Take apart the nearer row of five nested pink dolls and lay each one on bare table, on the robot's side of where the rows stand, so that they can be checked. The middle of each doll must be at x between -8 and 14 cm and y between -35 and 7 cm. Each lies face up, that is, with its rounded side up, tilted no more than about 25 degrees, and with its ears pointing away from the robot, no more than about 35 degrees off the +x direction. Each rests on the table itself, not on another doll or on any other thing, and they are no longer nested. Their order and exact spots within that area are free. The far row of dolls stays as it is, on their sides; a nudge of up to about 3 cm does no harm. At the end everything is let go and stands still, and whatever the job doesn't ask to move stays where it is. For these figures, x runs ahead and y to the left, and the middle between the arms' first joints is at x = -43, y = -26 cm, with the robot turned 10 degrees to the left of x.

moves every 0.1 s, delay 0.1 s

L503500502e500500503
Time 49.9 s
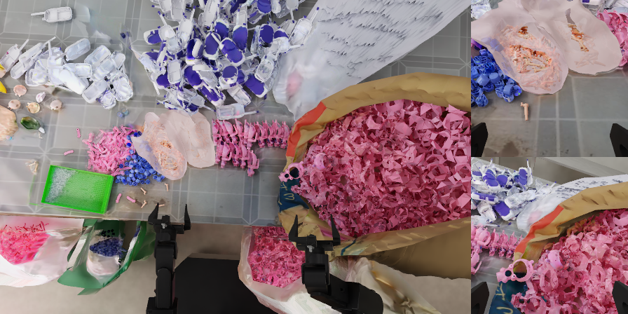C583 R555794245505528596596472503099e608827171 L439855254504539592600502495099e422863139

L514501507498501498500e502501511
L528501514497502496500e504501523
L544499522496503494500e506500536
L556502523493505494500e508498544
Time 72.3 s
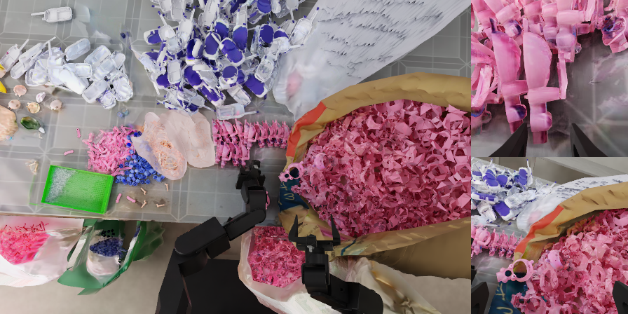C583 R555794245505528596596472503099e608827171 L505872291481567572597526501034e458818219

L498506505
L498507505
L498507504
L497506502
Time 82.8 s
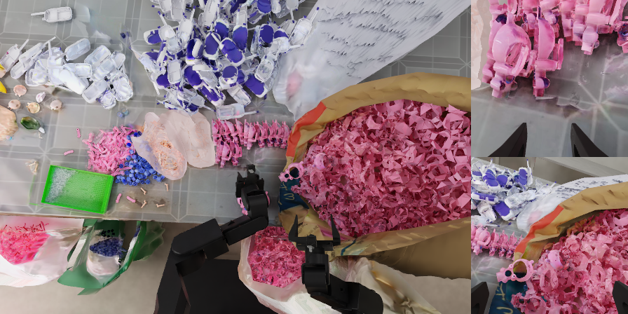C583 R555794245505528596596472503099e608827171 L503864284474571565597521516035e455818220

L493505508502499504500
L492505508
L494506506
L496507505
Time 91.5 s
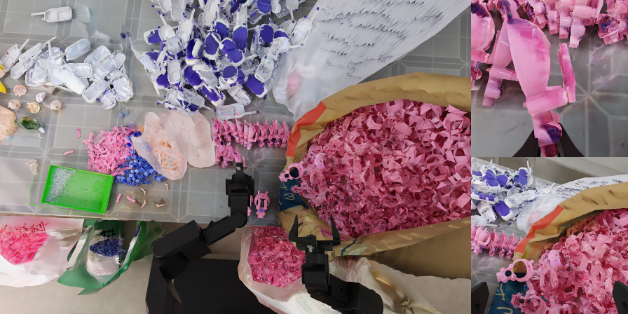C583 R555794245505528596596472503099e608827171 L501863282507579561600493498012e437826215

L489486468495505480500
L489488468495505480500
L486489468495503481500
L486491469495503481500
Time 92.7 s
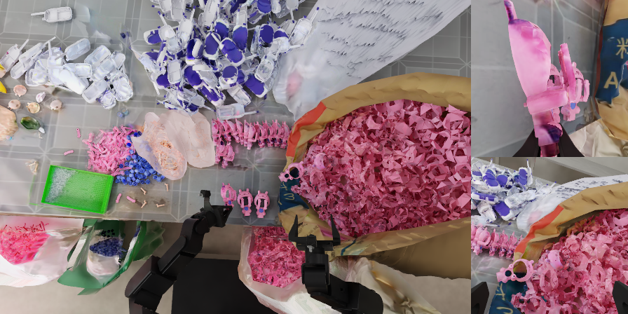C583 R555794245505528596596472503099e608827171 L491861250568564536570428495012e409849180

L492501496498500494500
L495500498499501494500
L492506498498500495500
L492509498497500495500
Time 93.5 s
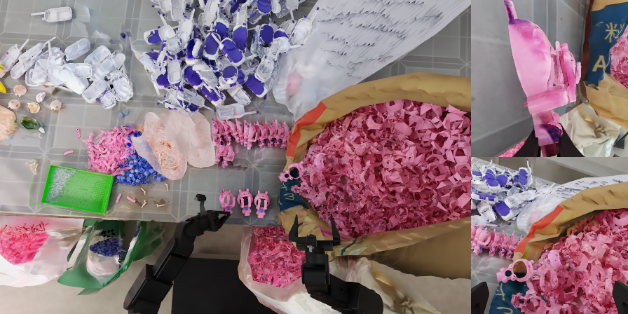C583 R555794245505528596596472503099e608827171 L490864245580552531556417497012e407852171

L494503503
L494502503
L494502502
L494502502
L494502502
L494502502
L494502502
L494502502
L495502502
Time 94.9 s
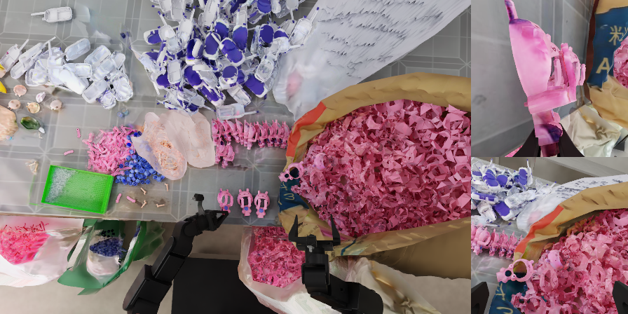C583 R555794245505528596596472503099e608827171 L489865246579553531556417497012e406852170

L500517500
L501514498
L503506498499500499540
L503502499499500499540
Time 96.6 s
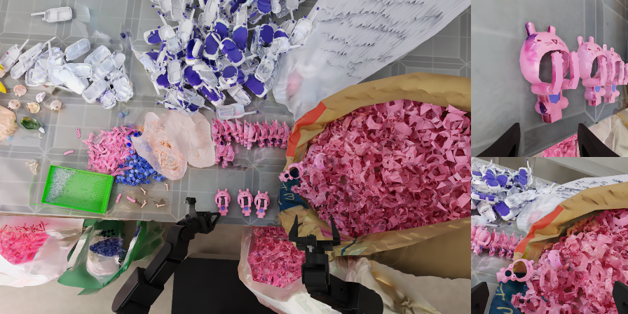C583 R555794245505528596596472503099e608827171 L477868246562569538576436492045e398848171

L513479525512503516492
L515485524511504516495
L515491526510503517500
L516496528509502516500
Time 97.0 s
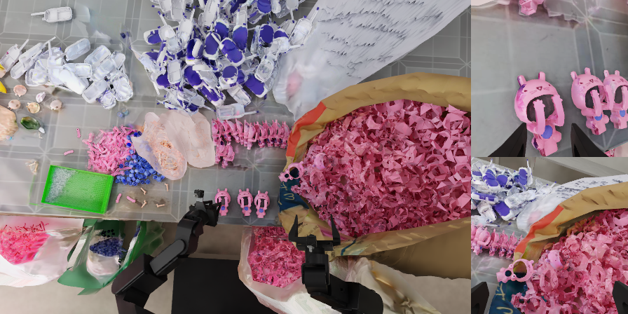C583 R555794245505528596596472503099e608827171 L479860257544575550590460482035e401840187

L519499526508503516500
L517501526508502517500
L515502527509502517500
L515503526509502517500
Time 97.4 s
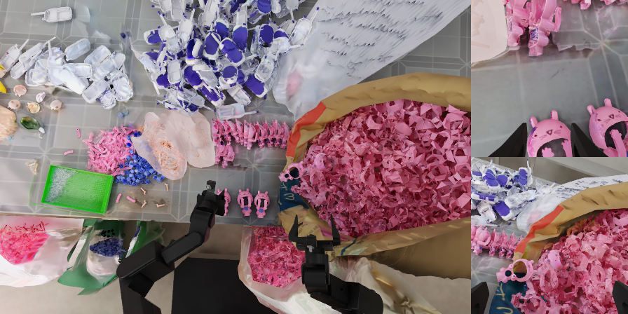C583 R555794245505528596596472503099e608827171 L482860268526576560596485477035e407834200

L513506524509502518500
L513506522508502517500
L511504513505501510500
L509504511505501510500
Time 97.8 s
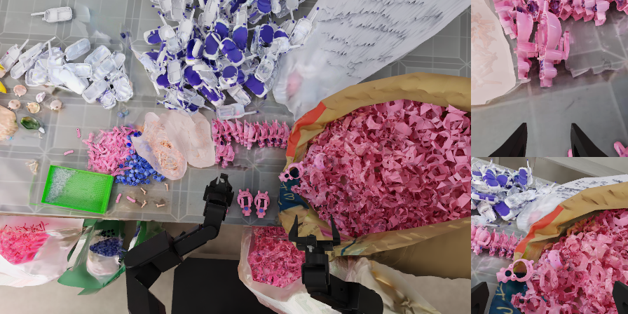C583 R555794245505528596596472503099e608827171 L484862277509573568597510476035e415829208

L508505512507501512500
L510504512506502511500
L511503509503502506500
L508502508
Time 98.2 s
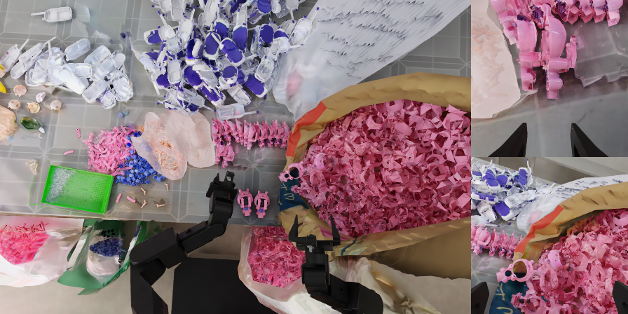C583 R555794245505528596596472503099e608827171 L484865281500569572594525477035e419827211

L508502507
L509501506
L510501505
L510501505
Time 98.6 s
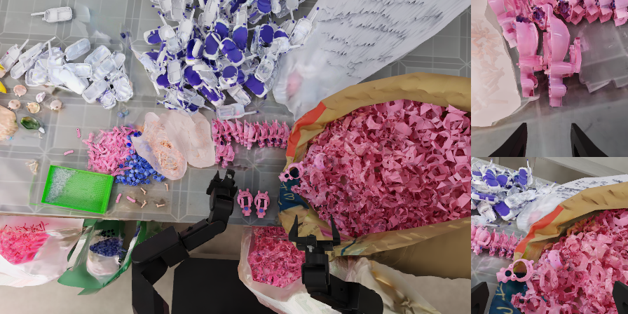C583 R555794245505528596596472503099e608827171 L483868284498568573594527477035e421827212

L510499503
L509497502
L510495501
L510495501
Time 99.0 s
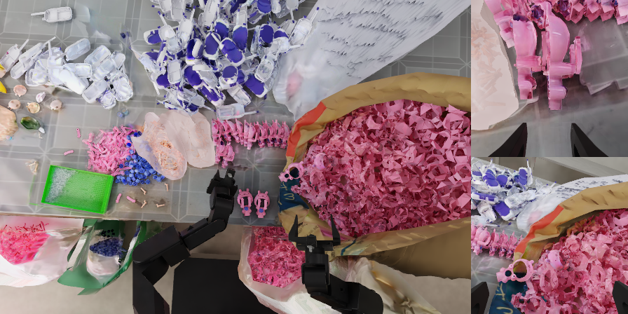C583 R555794245505528596596472503099e608827171 L483869285498568573593527477035e422827212

L510495501
L510495501
L510495501
L508496501
L503497501
hold
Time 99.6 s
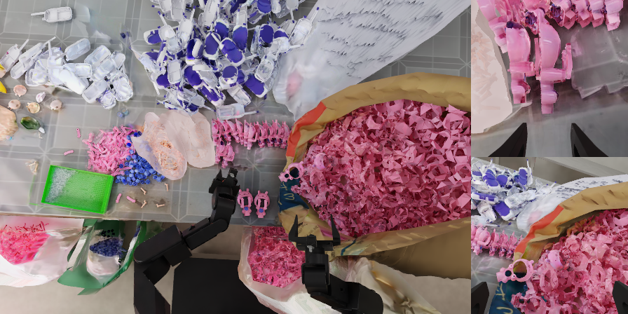C583 R555794245505528596596472503099e608827171 L486868285499568573593526476035e423827212

hold
L501506508500502500500
L502511514500503500500
L498512515500501501500
L499510512500501500500
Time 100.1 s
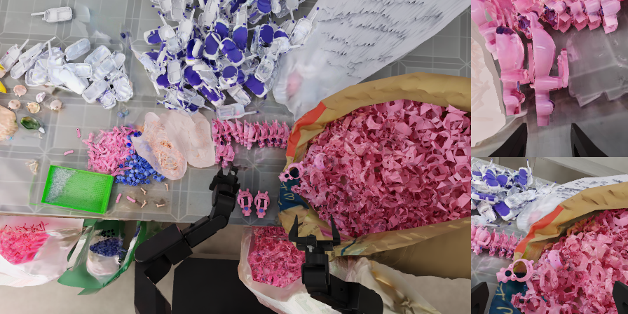C583 R555794245505528596596472503099e608827171 L487870288502568573593526473035e424827213

L499506507
L499505506
L502504506
L502504506
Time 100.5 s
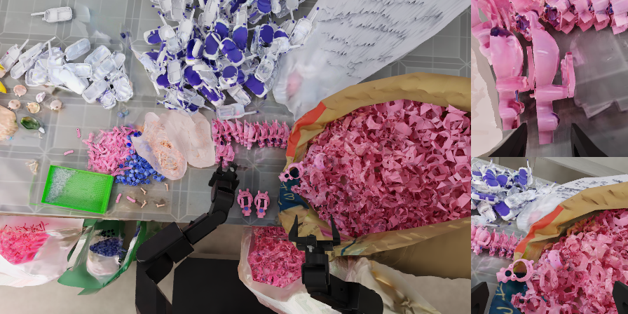C583 R555794245505528596596472503099e608827171 L486873291503568573592526472035e425827213

L501504507
L500504507
L500504506
L501503504
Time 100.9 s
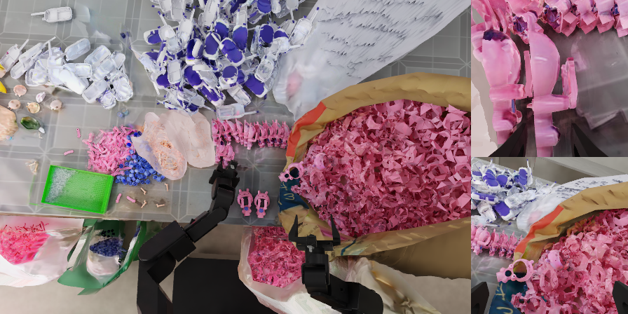C583 R555794245505528596596472503099e608827171 L486875293503568573592526472035e427827213

L501501502
hold
L501499501
L501499501
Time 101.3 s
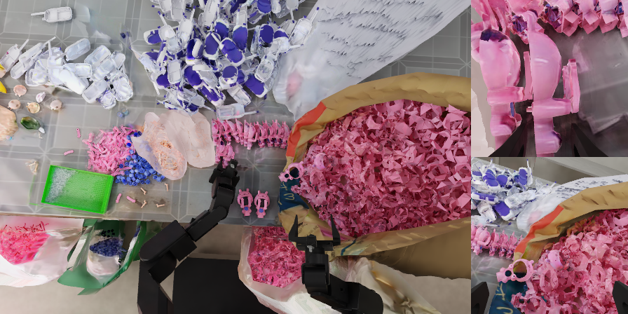C583 R555794245505528596596472503099e608827171 L486876294503568573592526472035e427827214

hold
L502499500
L502499500
L502499500
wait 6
L500500500500500500495
L500500500500500500495
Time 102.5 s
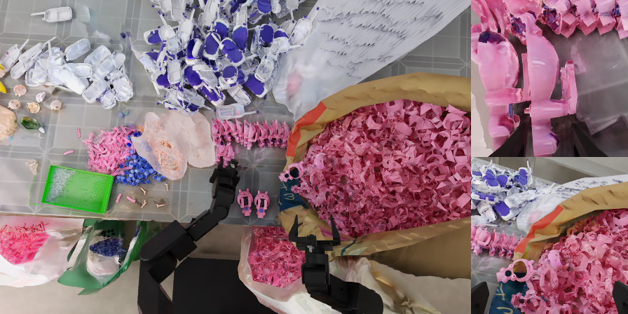C583 R555794245505528596596472503099e608827171 L487876294503568573592526472033e428827214

L500500500500500500492
L500500500500500500492
L500500500500500500492
L500500500500500500492
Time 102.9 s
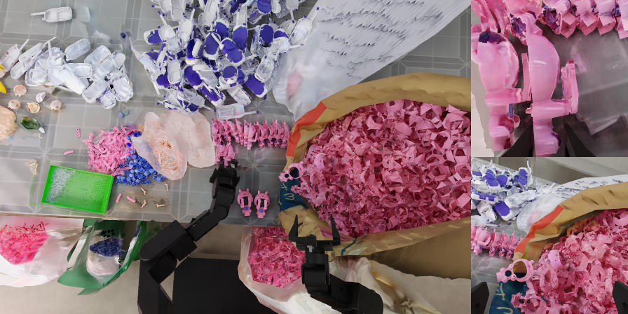C583 R555794245505528596596472503099e608827171 L487876294503568573592526472022e428827214

L500500500500500500492
L500500500500500500493
L500500500500500500494
L500500500500500500495
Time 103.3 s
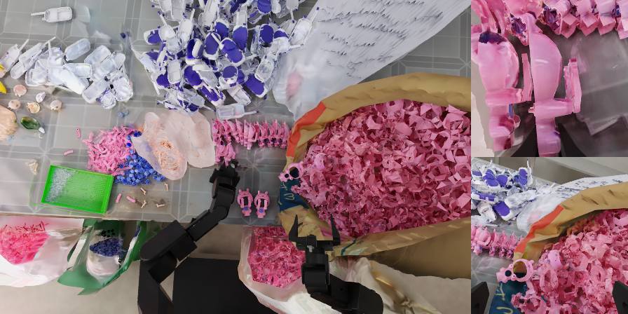C583 R555794245505528596596472503099e608827171 L487875294503568573592526472013e428827214

L500500500500500500495
L500500500500500500495
L500500500500500500506
L502498494
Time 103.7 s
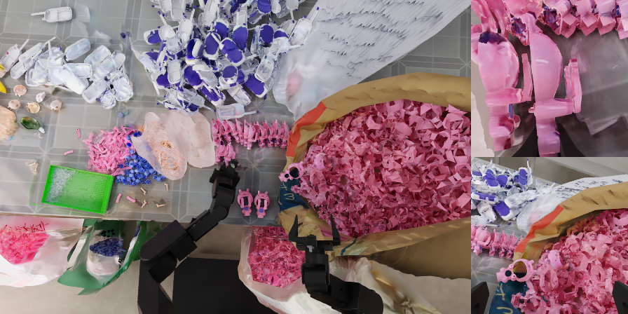C583 R555794245505528596596472503099e608827171 L487875294503568573592526472012e428827214

L505497488
L509493484
L511488484501503500500
L506486483497501494500
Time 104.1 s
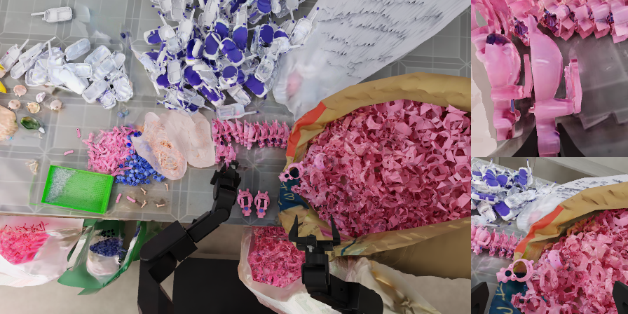C583 R555794245505528596596472503099e608827171 L488872292502568573593525474013e427827213

L499483484495499488500
L489483483493496484500
L483485482493495484500
L486487479493496484500
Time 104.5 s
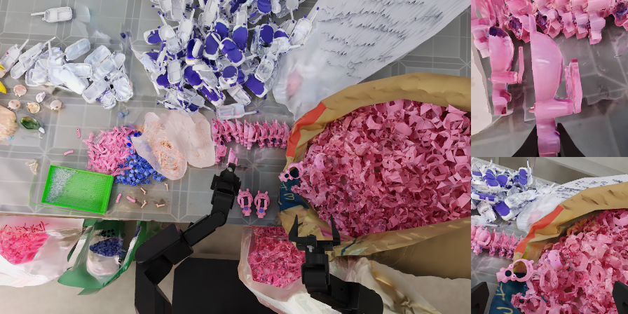C583 R555794245505528596596472503099e608827171 L489866286512573567597506476013e422828211

L488488477493496484500
L487488477494496484500
L485489476494496484500
L483491476493496485500
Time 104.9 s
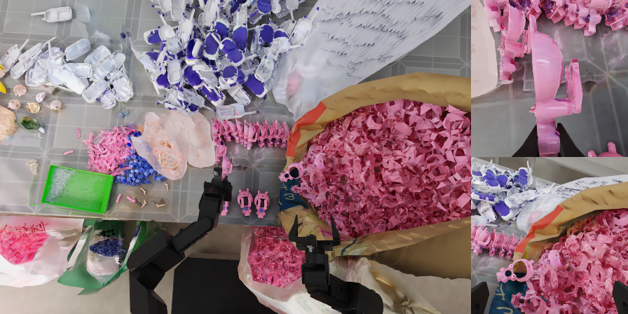C583 R555794245505528596596472503099e608827171 L486862278526576560597481483013e415833205

L483492476493496485500
L483492477494496484500
L483494475494496484500
L482495476494495485500
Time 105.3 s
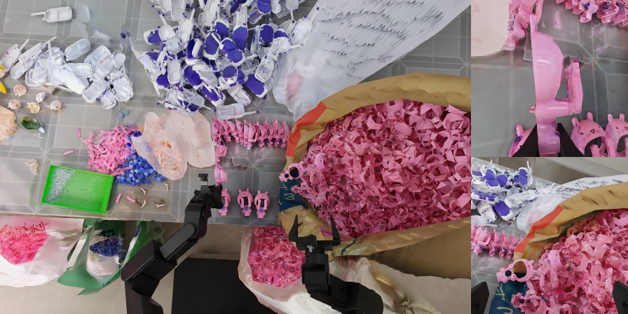C583 R555794245505528596596472503099e608827171 L481859270541575553590456492013e408839195

L483495477493495485500
L483496478493495485500
L482497478494495486500
L482500478494495486500
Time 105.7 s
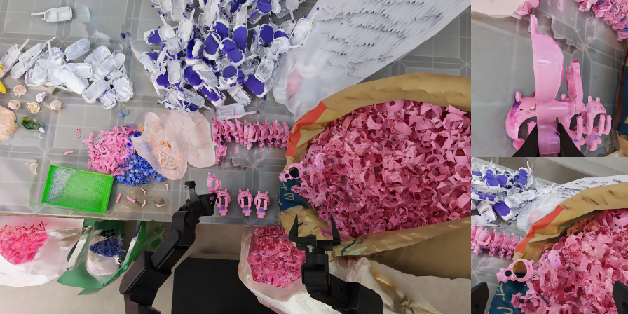C583 R555794245505528596596472503099e608827171 L477858261554569548577436505012e405845184

L484501479494496487500
L488501487497497493500
L491500489497498493500
L494500488496498491500
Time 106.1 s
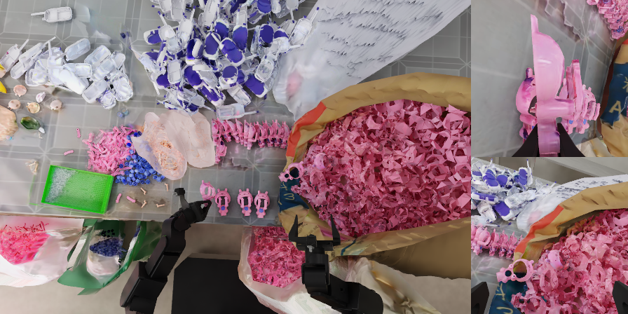C583 R555794245505528596596472503099e608827171 L472860256563564545565425515012e404850173

L491503488497497492500
L497503489498499494500
L500502492498499494500
L501502493498499493500
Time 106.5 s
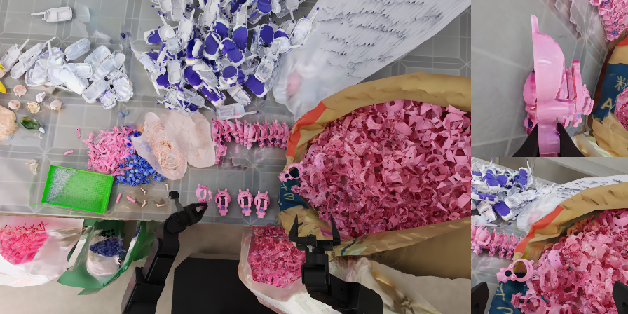C583 R555794245505528596596472503099e608827171 L469861253567559544556420521012e404852167

L500506493496498493500
L499509492495498493500
L498509494496498494500
L498508495498499498500
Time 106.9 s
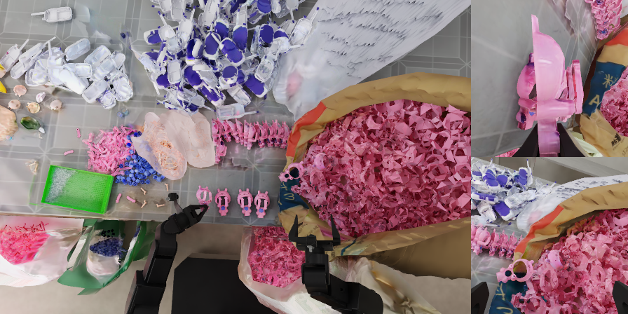C583 R555794245505528596596472503099e608827171 L469861251572553544547415525012e406854164

L499506496
L500503497
L500504497
L500504497
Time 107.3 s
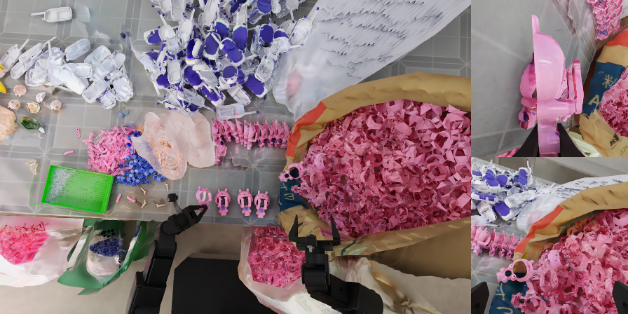C583 R555794245505528596596472503099e608827171 L469862251573553544546415525012e406855163

L500504497
L500504497
L500504497
L500504497
L500503498
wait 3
L501509499500502498500
L502517499501504496500
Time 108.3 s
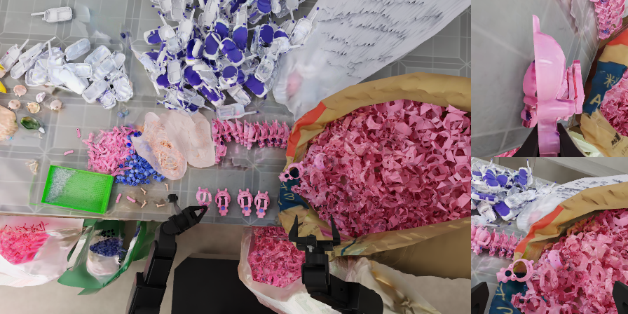C583 R555794245505528596596472503099e608827171 L469863251573552544546415524012e406855162

L500521497498502497500
L497516499
L499503501500499499540
L500500501500499499540
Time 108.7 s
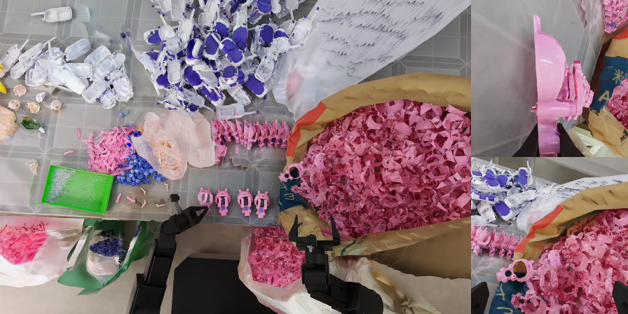C583 R555794245505528596596472503099e608827171 L469869250576551541545414523019e406856160

L500499500500500499526
L500499500500500499507
hold
hold
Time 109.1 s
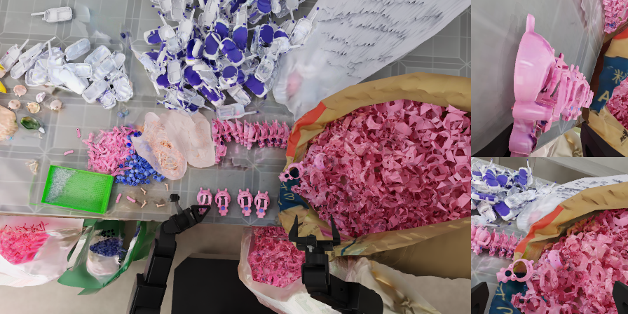C583 R555794245505528596596472503099e608827171 L470869250576551541545414523051e406856159

hold
L493502497
L486506493
L479503489502501508500
L475497489505502515500
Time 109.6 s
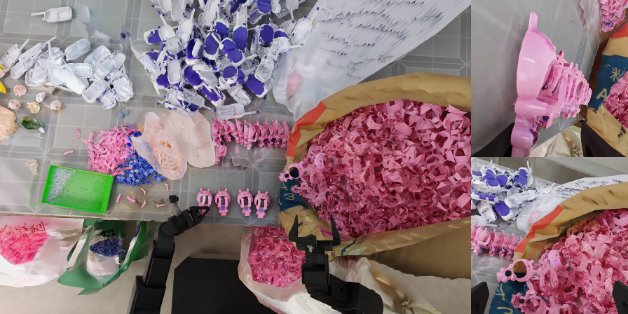C583 R555794245505528596596472503099e608827171 L468870248576550541544413523051e405855158

L482480498510504519495
L499471504511505518495
L512470513511507517492
L513470520512507517492
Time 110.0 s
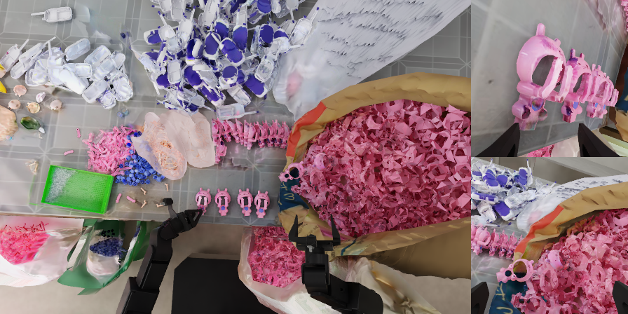C583 R555794245505528596596472503099e608827171 L462867248564563544564425516045e399851160

L512479522511505518492
L513485521510505518494
L514489522509506517500
L512492524508505518500
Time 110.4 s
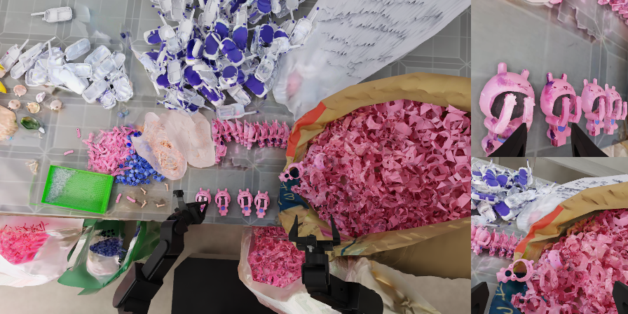C583 R555794245505528596596472503099e608827171 L468860256551571550581441502035e399846176

L510498525507503518500
L513499525508504518500
L514501524507504518500
L516501523507504517500
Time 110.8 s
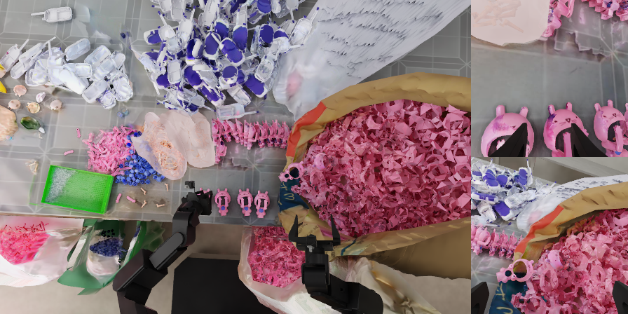C583 R555794245505528596596472503099e608827171 L471859266534576556593464493034e402839190

L514501524508504517500
L512503523507504517500
L511504524507503518500
L510503523508503518500
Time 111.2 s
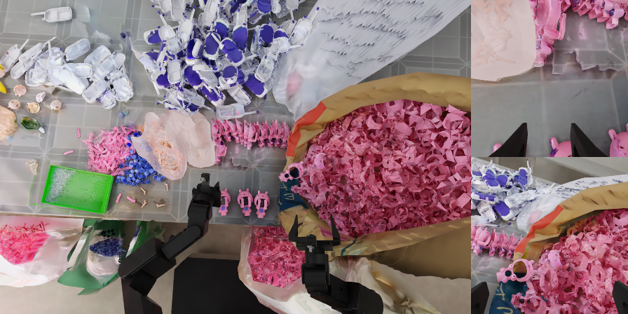C583 R555794245505528596596472503099e608827171 L476860275519576562598487486034e409833201

L510505522507504517500
L508506521507504517500
L503503514505501511500
L502503511505502510500
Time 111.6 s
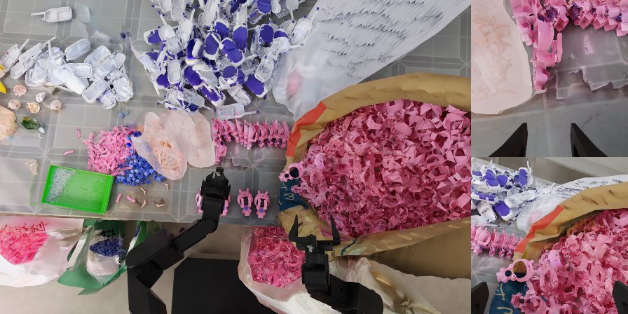C583 R555794245505528596596472503099e608827171 L480863283506573568598510481034e416829209

L501503513507503513500
L501503513505502512500
L502501510503501506500
L500501509502501503500e505501501
